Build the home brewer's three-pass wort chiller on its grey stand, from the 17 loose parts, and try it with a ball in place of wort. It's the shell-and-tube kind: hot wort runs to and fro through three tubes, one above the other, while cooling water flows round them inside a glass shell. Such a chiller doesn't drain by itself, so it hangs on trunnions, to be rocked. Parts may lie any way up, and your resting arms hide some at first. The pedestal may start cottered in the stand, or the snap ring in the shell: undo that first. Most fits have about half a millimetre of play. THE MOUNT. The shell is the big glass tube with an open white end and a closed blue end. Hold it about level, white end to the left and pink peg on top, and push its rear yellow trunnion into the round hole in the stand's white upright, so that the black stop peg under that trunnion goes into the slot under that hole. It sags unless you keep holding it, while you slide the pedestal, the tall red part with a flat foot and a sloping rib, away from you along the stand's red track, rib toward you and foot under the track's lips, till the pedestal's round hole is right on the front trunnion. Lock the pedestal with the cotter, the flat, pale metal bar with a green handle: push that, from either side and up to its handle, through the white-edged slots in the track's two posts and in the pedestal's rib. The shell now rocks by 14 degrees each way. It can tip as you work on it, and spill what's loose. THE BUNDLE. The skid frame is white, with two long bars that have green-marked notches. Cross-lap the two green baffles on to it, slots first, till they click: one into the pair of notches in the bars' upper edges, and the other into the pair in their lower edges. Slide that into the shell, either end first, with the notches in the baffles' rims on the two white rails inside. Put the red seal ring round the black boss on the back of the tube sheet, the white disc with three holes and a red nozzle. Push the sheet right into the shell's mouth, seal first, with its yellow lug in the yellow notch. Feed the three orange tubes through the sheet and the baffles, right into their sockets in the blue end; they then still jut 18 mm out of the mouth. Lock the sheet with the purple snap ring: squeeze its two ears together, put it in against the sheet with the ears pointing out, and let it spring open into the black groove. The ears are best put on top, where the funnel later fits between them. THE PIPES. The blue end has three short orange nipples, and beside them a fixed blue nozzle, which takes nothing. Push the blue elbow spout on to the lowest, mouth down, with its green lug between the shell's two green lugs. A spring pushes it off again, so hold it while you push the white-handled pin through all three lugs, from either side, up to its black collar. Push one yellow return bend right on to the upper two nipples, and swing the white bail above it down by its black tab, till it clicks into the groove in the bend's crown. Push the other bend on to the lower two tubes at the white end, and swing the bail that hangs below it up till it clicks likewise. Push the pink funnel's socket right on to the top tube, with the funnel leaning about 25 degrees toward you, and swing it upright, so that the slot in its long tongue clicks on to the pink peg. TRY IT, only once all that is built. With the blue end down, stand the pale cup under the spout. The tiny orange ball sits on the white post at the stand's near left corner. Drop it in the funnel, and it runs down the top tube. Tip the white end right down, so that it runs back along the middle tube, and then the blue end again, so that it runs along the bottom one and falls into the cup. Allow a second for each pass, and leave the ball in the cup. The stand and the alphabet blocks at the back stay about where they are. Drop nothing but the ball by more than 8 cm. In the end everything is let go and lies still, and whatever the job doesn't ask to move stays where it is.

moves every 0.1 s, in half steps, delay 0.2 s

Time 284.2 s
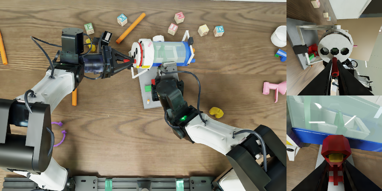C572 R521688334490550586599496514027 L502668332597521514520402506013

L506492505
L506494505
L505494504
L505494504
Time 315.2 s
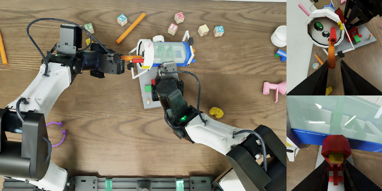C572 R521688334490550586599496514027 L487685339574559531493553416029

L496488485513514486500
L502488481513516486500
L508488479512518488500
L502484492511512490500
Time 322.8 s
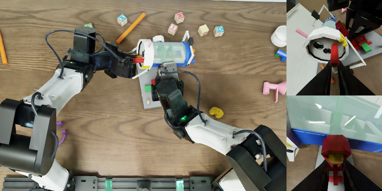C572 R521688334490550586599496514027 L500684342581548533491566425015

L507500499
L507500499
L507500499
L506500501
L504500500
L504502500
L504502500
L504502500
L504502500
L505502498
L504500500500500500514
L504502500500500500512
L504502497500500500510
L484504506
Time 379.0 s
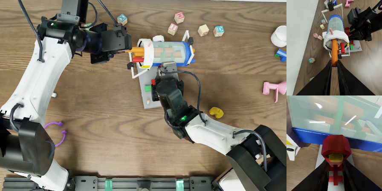C572 R520688334490550586599496514027 L491667338564574521505523403015

L540534508489500499490
L534520507495500497490
L529506505497500496490
L522506504
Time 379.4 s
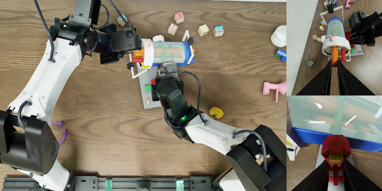C572 R520688334490550586599496514027 L497669338564574521506522403015

L521508503
L518506504
L516506503
L516506503
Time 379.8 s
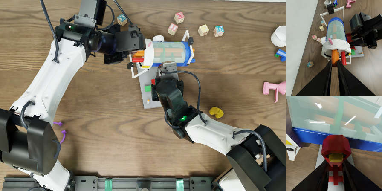C572 R520688334490550586599496514027 L499669338563575522507522403015

L514506502
L514506504
L514506504
L514506504
L510504502
hold
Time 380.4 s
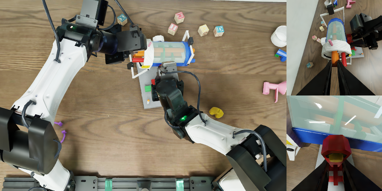C572 R520688334490550586599496514027 L500670339564574521506522403015

hold
hold
hold
hold
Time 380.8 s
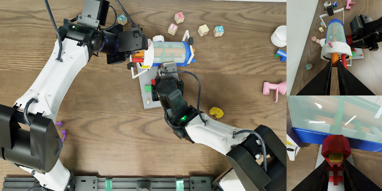C572 R520688334490550586599496514027 L501670339565573520506521402015

hold
L497498501
hold
L502500501
L508500502
L513502502
L516502503
L516502503
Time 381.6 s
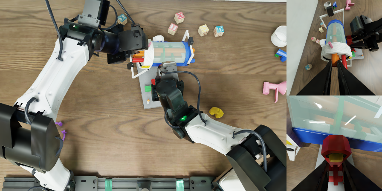C572 R520688334490550586599496514027 L502670339565573519506521402015

L516502503
L514502502
L511502501
L508502502
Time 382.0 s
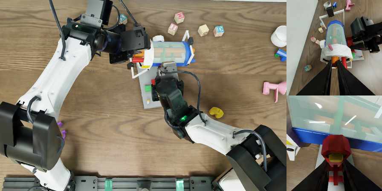C572 R520688334490550586599496514027 L503670339565573519506520402015

L508500502
L508500502
L508502502
L508500502
L506502501
L506502501
L506502501
L506502501
L506500501
L506500501
L506502501502500501516
L506500501502500501516
L505502498500500500512
hold
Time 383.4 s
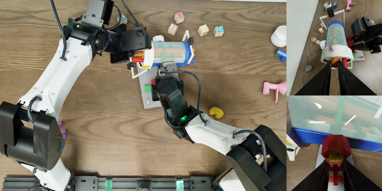C572 R520688334490550586599496514027 L504670339565574520506521402028

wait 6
L489488495501502498500
L479474488502504496500
L476468486502504496500
L472464484503504495500
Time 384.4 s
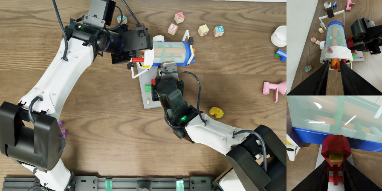C572 R520688334490550586599496514027 L504670339565574520506521402029

L467458485
L459452487
L454450485502498501500
L450448485
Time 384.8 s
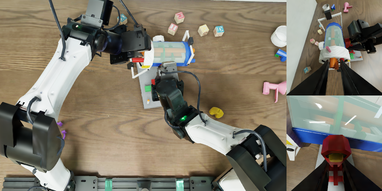C572 R520688334490550586599496514027 L503669337567572517504519402029

L437466483501486512500
L425488480495478520500
L407516463486468533500
L388548447479462545500
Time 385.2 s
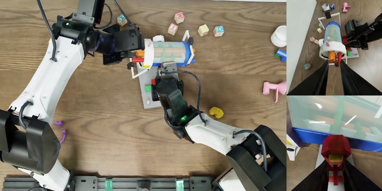C572 R520688334490550586599496514027 L498665335565574517506518402029

L365570425472456555500
L349576413470452563500
L340580404466452566500
L339580401466452568500
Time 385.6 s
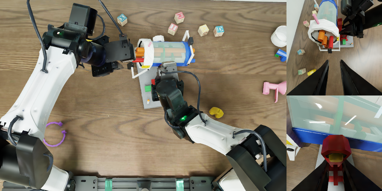C572 R520688334490550586599496514027 L481675321541590513520506402029

L340576395463454569500
L339570386462458571500
L341558378464462571500
L344550371461466572500
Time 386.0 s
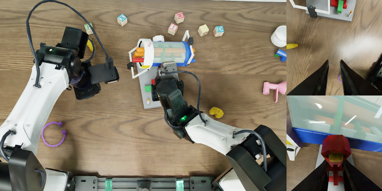C572 R520688334490550586599496514027 L463686306514599501535496407029

L362544390472472564500
L379542414481478555500
L414538444490488540500
L441534465495494529500
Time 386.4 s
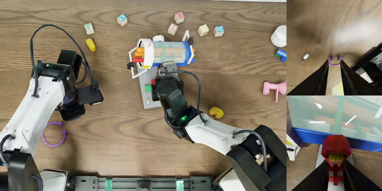C572 R520688334490550586599496514027 L446694289487598483548491413029

L459518474498496519500
L465504475495496515500
L471496477496496514500
L472494480497496512500
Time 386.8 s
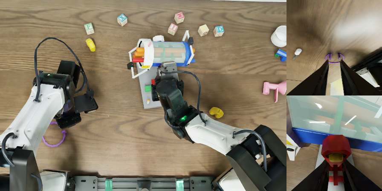C572 R520688334490550586599496514027 L442699287481597483549495413029

L472494480495496511500
L475494479495496511500
L477494483496496509500
L485496486497496507500
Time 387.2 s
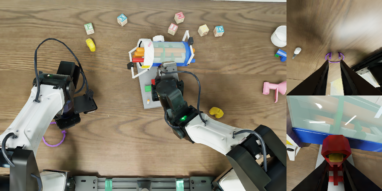C572 R520688334490550586599496514027 L441699287478596483550496413029

L491498491
L496498494
hold
hold
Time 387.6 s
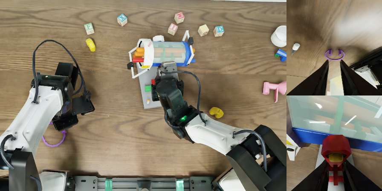C572 R520688334490550586599496514027 L439699286475595482551497414029

hold
hold
L497518496496500498526
L495534491493500501526
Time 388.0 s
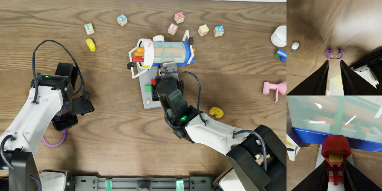C572 R520688334490550586599496514027 L439698285475595482551497414029

L492542489491500500512
L493544492494502499500
L492542494
L492540494496504500500
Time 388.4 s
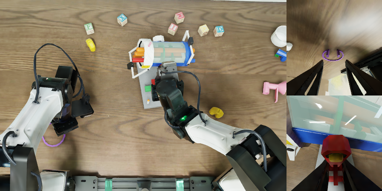C572 R520688334490550586599496514027 L438703283476595479553495416054

L494536495494506499500
L495532496494506499500
L495528497496506500500
L495528497496506500500
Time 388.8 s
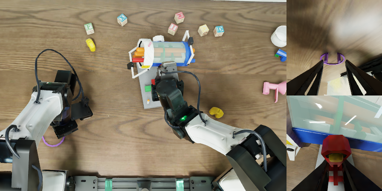C572 R520688334490550586599496514027 L437708282476595479554495416054

L495528497496506500500
L495528497496506500500
L496516503500506500500
L499504506503506499500
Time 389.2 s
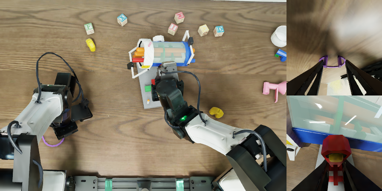C572 R520688334490550586599496514027 L436711282476595479554495416054

L500500509503506499500
L500500509503506499500
L500500509503506499500
L500500509503506499500
L500500509503506499500
L500500509503506499500
L499500506
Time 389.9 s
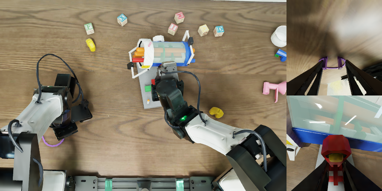C572 R520688334490550586599496514027 L436711282476595479553495415054

L500500504
hold
hold
hold
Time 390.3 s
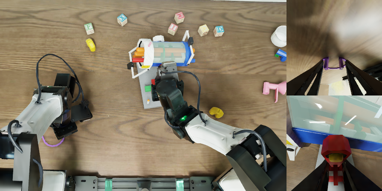C572 R520688334490550586599496514027 L435711283476595481551496414054

L500500500500500500460
L500500500500500500460
L500500500500498500466
L500500500500498500484
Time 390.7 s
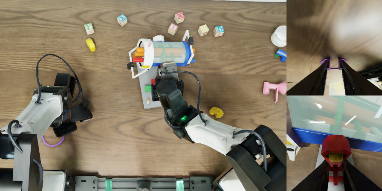C572 R520688334490550586599496514027 L435711283475595481551496414016

L500500500500500500486
L500500500500498500486
L500500500500500500486
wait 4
L507476503500500496490
L514450507500500491490
L524426542508510479490
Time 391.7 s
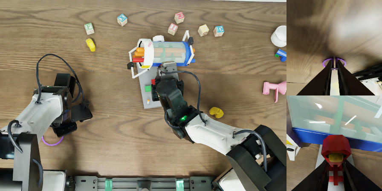C572 R520688334490550586599496514027 L435711282475595480551495414014

L534416583518520467490
L567418605521526441490
L601424608522530422490
L624422608524530407490
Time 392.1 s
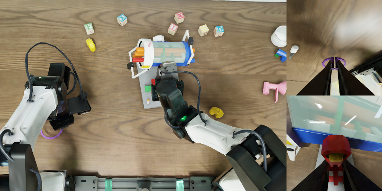C572 R520688334490550586599496514027 L439697294489599489545495411014

L634420599523532400490
L639404590522528398490
L641390585524526394490
L643378581523526396490
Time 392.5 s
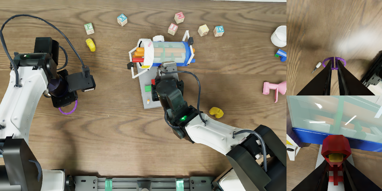C572 R520688334490550586599496514027 L453688309526597500532491406014

L642368579524526398490
L629358583525522401490
L616352582523518405490
L609394574515516432490
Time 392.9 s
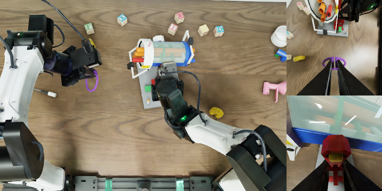C572 R520688334490550586599496514027 L471672324566575508519493402014

L604436565507512457490
L584482538497506474490
L560510518488502483490
L537512502484500488490
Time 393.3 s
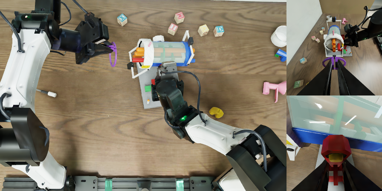C572 R520688334490550586599496514027 L486661336582557511512503401014

L525516494483502490490
L520514494485502490490
L518514495489504490490
L519514493489504490490
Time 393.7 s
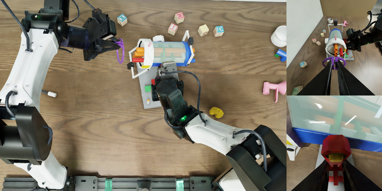C572 R520688334490550586599496514027 L488661337582556512513501401014

L519514493489504490490
L516510494491504491490
L511504496494504495490
L505498498
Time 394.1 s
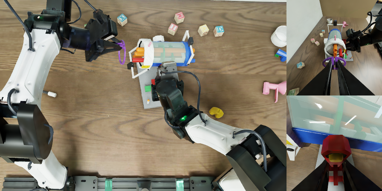C572 R520688334490550586599496514027 L490662337584554509513497401014

L503496499
L500494500
L500494500
L499494502
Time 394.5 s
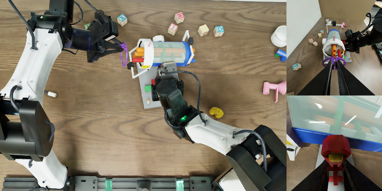C572 R520688334490550586599496514027 L491663336585553507512494401014

L499494502
L498494504
L500494504
L499496502
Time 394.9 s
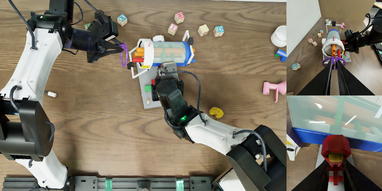C572 R520688334490550586599496514027 L491663336585553507512494401014

hold
hold
hold
L506504501
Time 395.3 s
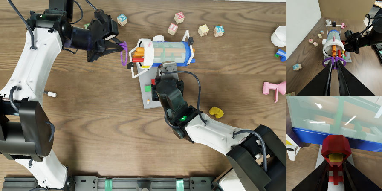C572 R520688334490550586599496514027 L491662336585553507511495401014

L514508502501498498490
L521510503
L521514499494498499490
L519516493489496499490
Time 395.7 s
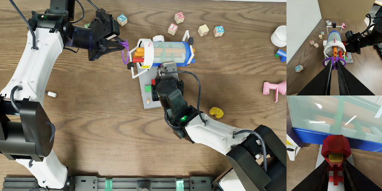C572 R520688334490550586599496514027 L493662338585552509510500401014

L519516498491496500490
L515520496490496502490
L513520495490496502490
L510522498492494503490
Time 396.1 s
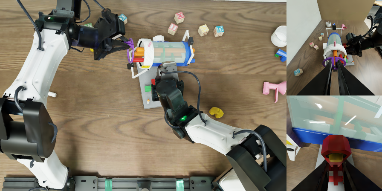C572 R520688334490550586599496514027 L496662338586551507509499400014

L512522497492496503490
L513518495495498502490
L513516495
L514516493
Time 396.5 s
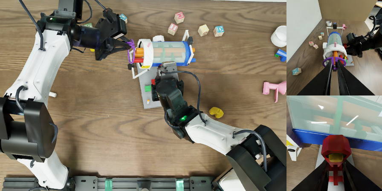C572 R520688334490550586599496514027 L496662338585552508512496401014

L514516493
L514516493
L514514493
L514516493
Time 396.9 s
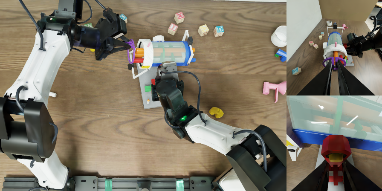C572 R520688334490550586599496514027 L496663338585552508512496401014

L513510491
L513508491
L515506492
L515504492
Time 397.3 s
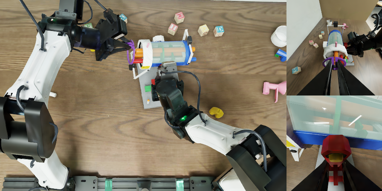C572 R520688334490550586599496514027 L496664339584553509513496401014

L515504492
L515504492
L513502491
L513502491
L515502492
L513500491
L513498491
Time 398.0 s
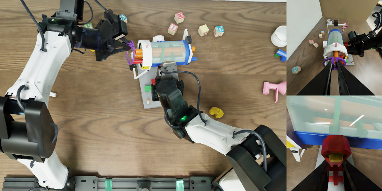C572 R520688334490550586599496514027 L496665339584553509513496401014

L513498491
L513498491
L513496491
L511496490
L510494489
L508494488
L508494488
L506494487
L506494487
L506492487
L506492487
L506494487
L506494487
L505492489
L497488496
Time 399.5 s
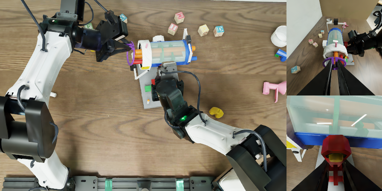C572 R520688334490550586599496514027 L497665337584553507512495401014

L484490506
L486492507
L489494504
L488498506
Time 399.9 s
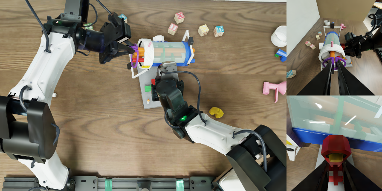C572 R520688334490550586599496514027 L499664336585552505510494401014

L491500505
L494502504
L496502503
L496502503
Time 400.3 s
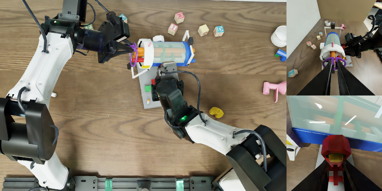C572 R520688334490550586599496514027 L498664336585551506510495401014

L496502503
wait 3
L502502505
L504502506503498499490
L506502510
L507504508501496498490
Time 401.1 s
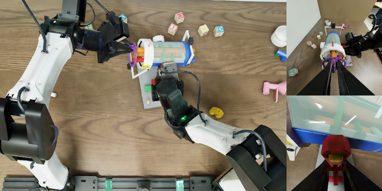C572 R520688334490550586599496514027 L498664337585552507511496401014

L507506503
L507508499
L505504498
L505504498
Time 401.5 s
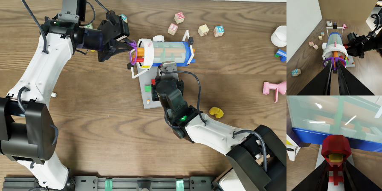C572 R520688334490550586599496514027 L498664338585551509512498401014

L506504496
L506504496
L505502498
hold
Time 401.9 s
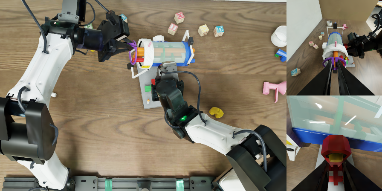C572 R520688334490550586599496514027 L498665338585551509513497401014

hold
hold
hold
hold
